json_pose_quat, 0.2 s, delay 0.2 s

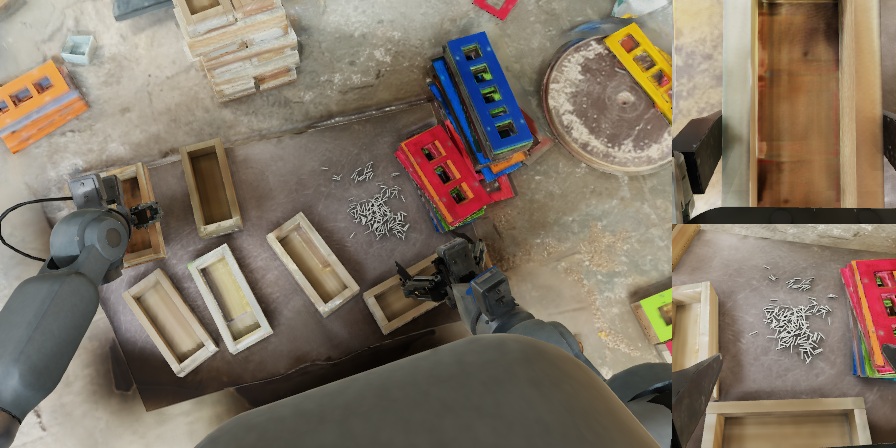R 306 -201 210, 74 16 -65, 21 -98 1, 101. L 547 261 103, 44 -2 -90, -3 -100 1, 83. Camera 104 11 1201, 27 -9 -96, -30 -95 0
{"right": {"position": [0.306, -0.201, 0.210], "rotation": [0.040, -0.903, -0.100, -0.416], "gripper": 0.101}, "left": {"position": [0.547, 0.261, 0.103], "rotation": [0.006, 0.974, -0.013, 0.226], "gripper": 0.083}}

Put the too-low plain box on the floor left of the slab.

{"right": {"position": [0.339, -0.086, 0.178], "rotation": [0.054, -0.921, -0.135, -0.362]}, "left": {"position": [0.489, 0.347, 0.138], "rotation": [0.005, 0.973, -0.011, 0.232], "gripper": 0.067}}
